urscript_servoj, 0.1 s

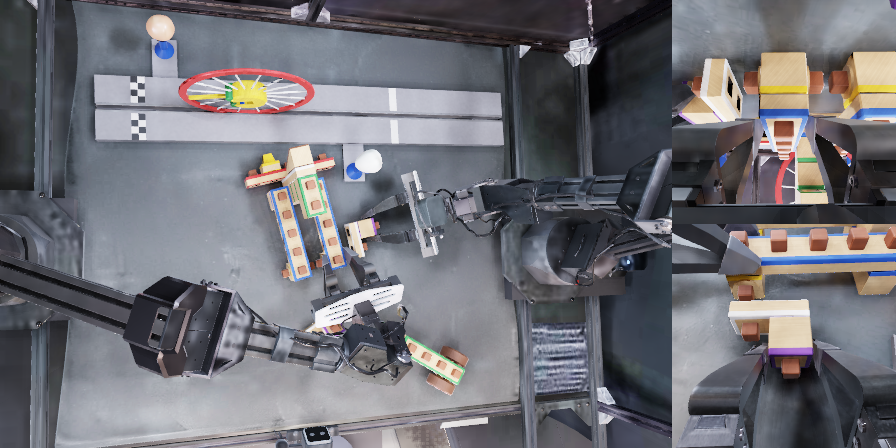R joints -29 16 62 -47 -52 9, 49 -106 19, -21 83 -51, 97 24 0, 31. L joints -16 54 -37 37 98 55, -5 -32 49, 68 18 -71, -25 97 1, 31. Camera -4 197 870, 7 -27 -96, -2 -96 27
servoj([-0.5005, 0.2813, 1.0737, -0.8267, -0.9026, 0.1652]) # right
rq_move(133) # right
servoj([-0.2768, 0.9510, -0.6445, 0.6408, 1.7023, 0.9667]) # left
rq_move(131) # left

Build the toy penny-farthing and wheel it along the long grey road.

servoj([-0.4909, 0.2672, 1.0829, -0.8356, -0.9063, 0.1583]) # right
rq_move(255) # right
rq_move(255) # left
